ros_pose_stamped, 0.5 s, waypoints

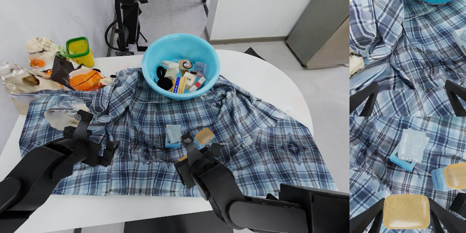R 348 -21 67, 51 27 -82, 48 -88 1, 63. L 400 245 115, 63 -23 -74, -36 -93 0, 100. Base. Camera 219 24 569, 50 0 -87, 0 -100 0
right_pose: {position: {x: 0.3482, y: -0.0206, z: 0.0666}, orientation: {x: -0.924, y: -0.236, z: -0.293, w: 0.071}}
right_gripper: {position: 0.0629}
left_pose: {position: {x: 0.3997, y: 0.2449, z: 0.1152}, orientation: {x: 0.918, y: -0.170, z: 0.352, w: 0.062}}
left_gripper: {position: 0.0998}
base: {forward: 0.0000, left: 0.0000, turn_left: 0.000}

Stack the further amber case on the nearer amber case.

right_pose: {position: {x: 0.4063, y: -0.0612, z: 0.1017}, orientation: {x: -0.913, y: -0.281, z: -0.278, w: 0.098}}
right_gripper: {position: 0.0601}
left_pose: {position: {x: 0.3995, y: 0.2448, z: 0.1150}, orientation: {x: 0.919, y: -0.170, z: 0.352, w: 0.062}}
left_gripper: {position: 0.0996}
